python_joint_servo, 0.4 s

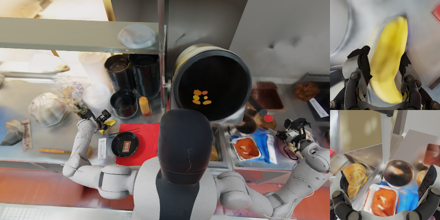R joints -101 -34 158 -91 15 -47 78, 356 -551 527, 85 46 -25, 47 -88 -1, 121. L joints 63 -32 -66 -61 60 -42 -18, 483 534 152, 56 -18 -80, -58 -78 -23, 46. Camera -116 37 1331, 54 3 -84, 7 -100 1
right.servo_j([-1.758, -0.598, 2.752, -1.590, 0.258, -0.823, 1.365])
right.gripper.move(0.121)
left.servo_j([1.107, -0.550, -1.153, -1.059, 1.053, -0.734, -0.311])
left.gripper.move(0.046)

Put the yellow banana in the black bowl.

left.servo_j([1.106, -0.551, -1.153, -1.059, 1.051, -0.737, -0.315])
left.gripper.move(0.039)
